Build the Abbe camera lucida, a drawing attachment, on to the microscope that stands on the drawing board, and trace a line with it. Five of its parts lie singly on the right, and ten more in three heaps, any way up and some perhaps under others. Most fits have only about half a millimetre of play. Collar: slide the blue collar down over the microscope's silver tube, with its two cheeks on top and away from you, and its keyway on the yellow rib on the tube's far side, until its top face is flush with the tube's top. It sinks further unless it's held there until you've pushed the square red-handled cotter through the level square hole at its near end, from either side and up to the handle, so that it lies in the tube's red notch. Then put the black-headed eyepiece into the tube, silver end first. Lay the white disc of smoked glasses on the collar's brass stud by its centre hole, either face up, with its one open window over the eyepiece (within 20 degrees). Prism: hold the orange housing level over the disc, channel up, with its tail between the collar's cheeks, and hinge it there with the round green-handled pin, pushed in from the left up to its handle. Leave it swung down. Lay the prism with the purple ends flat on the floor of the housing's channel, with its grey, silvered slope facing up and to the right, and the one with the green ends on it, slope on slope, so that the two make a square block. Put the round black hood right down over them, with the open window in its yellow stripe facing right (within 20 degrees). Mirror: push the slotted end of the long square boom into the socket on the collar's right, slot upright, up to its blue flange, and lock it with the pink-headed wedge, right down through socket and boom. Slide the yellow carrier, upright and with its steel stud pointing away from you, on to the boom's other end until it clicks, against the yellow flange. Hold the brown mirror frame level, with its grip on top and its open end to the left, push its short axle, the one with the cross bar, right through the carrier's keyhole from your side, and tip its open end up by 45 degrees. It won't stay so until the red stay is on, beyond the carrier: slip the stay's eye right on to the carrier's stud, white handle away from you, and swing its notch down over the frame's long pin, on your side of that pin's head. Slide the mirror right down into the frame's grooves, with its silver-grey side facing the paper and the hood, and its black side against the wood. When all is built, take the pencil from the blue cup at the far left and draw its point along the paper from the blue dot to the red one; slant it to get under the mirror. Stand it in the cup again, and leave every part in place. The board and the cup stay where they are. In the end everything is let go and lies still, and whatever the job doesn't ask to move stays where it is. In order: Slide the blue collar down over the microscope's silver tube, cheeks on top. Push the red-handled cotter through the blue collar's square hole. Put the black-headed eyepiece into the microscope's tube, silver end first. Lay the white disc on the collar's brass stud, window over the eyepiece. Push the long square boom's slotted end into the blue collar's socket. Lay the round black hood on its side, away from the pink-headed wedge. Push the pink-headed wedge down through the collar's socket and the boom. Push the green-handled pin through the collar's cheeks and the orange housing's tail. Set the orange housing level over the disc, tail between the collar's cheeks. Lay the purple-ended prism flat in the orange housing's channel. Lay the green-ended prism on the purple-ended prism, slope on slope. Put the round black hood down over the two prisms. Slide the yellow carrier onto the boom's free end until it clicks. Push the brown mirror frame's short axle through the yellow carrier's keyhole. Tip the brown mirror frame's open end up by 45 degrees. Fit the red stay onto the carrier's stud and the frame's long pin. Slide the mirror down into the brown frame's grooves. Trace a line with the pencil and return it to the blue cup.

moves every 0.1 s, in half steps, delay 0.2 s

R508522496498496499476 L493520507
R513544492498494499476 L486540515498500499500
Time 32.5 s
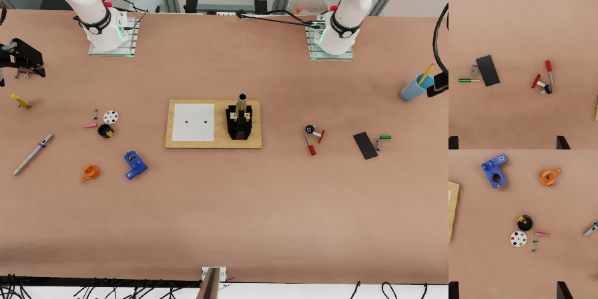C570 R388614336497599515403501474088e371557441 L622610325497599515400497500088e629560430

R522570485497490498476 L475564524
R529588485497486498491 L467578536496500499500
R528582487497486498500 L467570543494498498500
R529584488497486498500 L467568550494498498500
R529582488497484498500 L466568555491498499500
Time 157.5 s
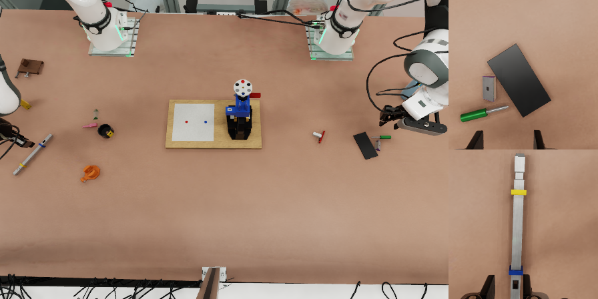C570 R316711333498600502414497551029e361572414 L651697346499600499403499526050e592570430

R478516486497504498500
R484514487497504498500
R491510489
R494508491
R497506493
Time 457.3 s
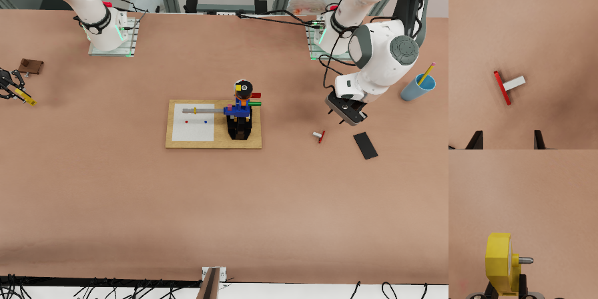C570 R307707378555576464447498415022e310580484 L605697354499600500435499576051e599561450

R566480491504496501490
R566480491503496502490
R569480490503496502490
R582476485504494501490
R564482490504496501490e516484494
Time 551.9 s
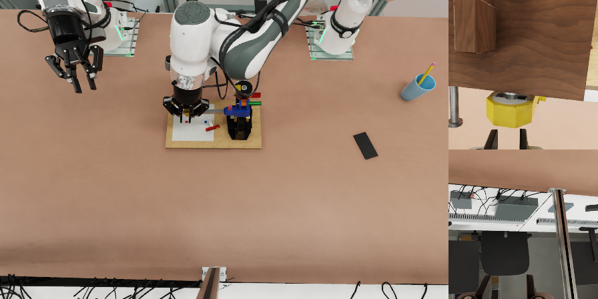C570 R413629338524543413597495524035e412579503 L470671339482597483598518503024e576587423

R478540483512496508500
R482542488511498509500
R482542491511498509500
R484542492511498509500
R484542492511498509500
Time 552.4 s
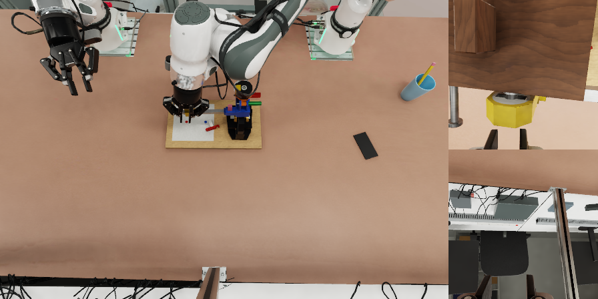C570 R411628336525543413597494525035e412577501 L470671339482597483598518503024e576587423

R486540493512498508500
R490532493508500505500
R498520496
R501506498
R503496499
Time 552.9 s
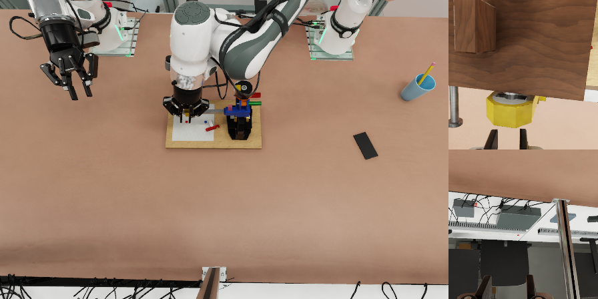C570 R409634335524548416597496525035e411575498 L470671339482597483598518503024e576587423

R501492503
R498492503
R498494503
R498496503
R499496504
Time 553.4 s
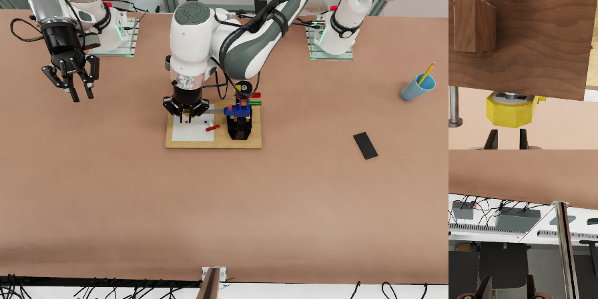C570 R410634334524549416597497526035e411574497 L470671339482597483598518503024e576587423

R499498504
R499498504
R499498504
R501496506500498500500e500504507
R504494505499494504500e495502508
R507490507500490512500e489496509
R512486508498482518500e480492508
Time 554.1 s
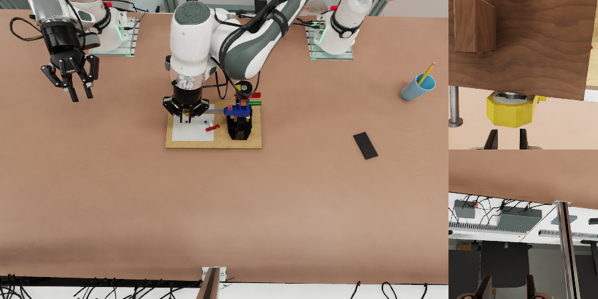C570 R409634334523549416597498525035e411574497 L470671339482597483598519503024e576587423

R516480508496476524500e470484509
R518474509495468533500e460478510
R521474509494460539500e451472506
R522476510494454546500e444466501
R525480509493448551500e436460496
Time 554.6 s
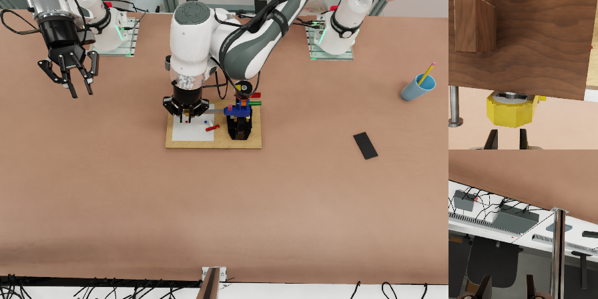C570 R411630336524551417592514536035e408574499 L470671339482597483598519503024e576587423

R523488508494444556500e428454489
R523494505495440559500e421450482
R521500504494436563500e417448474
R519504500493432565500e415446466
R518506498491430568500e415448461
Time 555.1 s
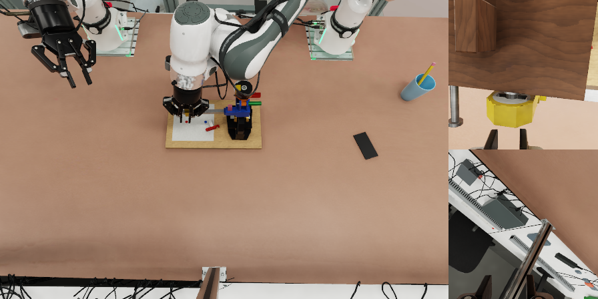C570 R414623338528555422565549558035e400570502 L470671339482597483598519503024e576587423

R516510494490428570500e414450456
R514514493492424571500e418452451
R511520491490422573500e419454444
R509526487490422573500e423456439
R507532486490420573500e426460437
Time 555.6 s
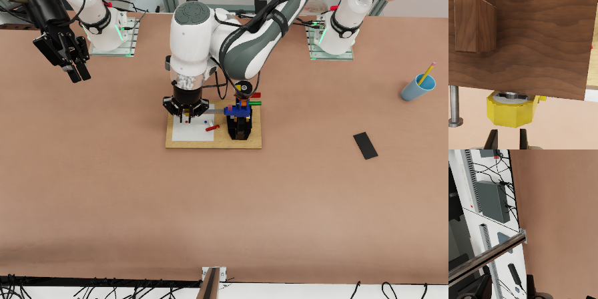C570 R416620340530564429506573568035e387564500 L470671339482597483598519503024e576587423

R505538484490420573500e431462433
R504544483492420571500e437466432
R500548481493422569500e444470429
R499552480494424568500e449472428
R499554480495426566500e455476430
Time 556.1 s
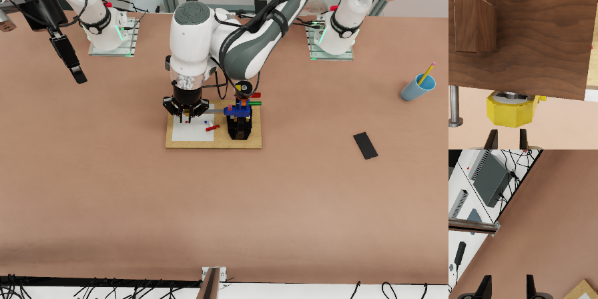C570 R415622340527572436441565548035e375560495 L470671339482597483598519503024e576587423

R499556480495428562500e461478429
R499556480496432560500e466480432
R496556481499436557500e472482434
R496554481499442552500e475484436
R496552481501448546500e480486439
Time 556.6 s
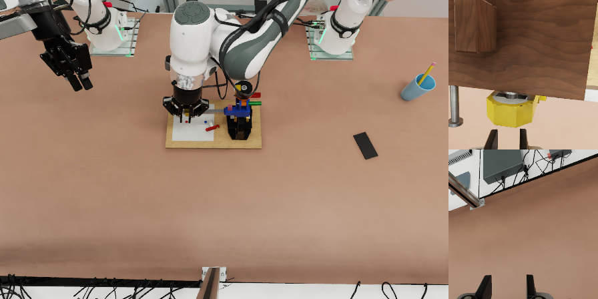C570 R413628338521577440406534510035e367557488 L470671339482597483598519503024e576587423

R495550482502454540500e485488442
R497546483504462534500e491490448
R497540483504468527500e495490453
R498534484506478520500e499492458
R499530487507484514500e500494464
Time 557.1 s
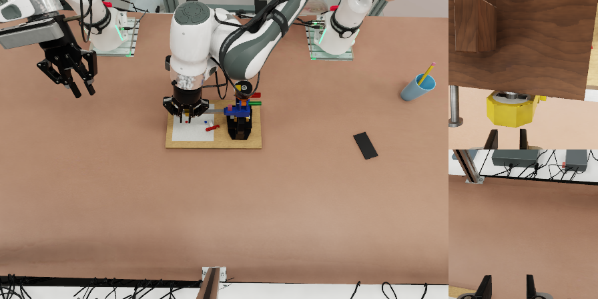C570 R412633337517580442402508482035e363556483 L470671339482597483598519503024e576587423

R500528488508490510500
R500526488507492507500
R499526490508494505500
R499526490508494505500
R500522488507496504500
